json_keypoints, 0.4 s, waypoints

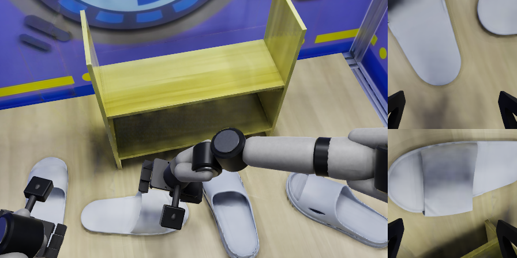R 410 89 108, 10 35 -93, 27 89 36, 89. L 371 361 107, 27 -6 -96, -44 -90 -7, 89. Camera 28 104 941, 54 -12 -84, -22 -98 0
{"right": {"points": [397.3, 47.2, 220.1, 395.2, 39.9, 88.5, 424.2, 137.5, 127.9]}, "left": {"points": [338.9, 367.6, 222.2, 347.0, 311.9, 103.0, 394.6, 409.9, 110.5]}}

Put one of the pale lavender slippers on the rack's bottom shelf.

{"right": {"points": [397.3, 47.2, 220.1, 395.2, 40.0, 88.5, 424.2, 137.4, 127.9]}, "left": {"points": [331.8, 387.4, 207.7, 362.7, 328.5, 93.7, 373.8, 437.8, 93.2]}}
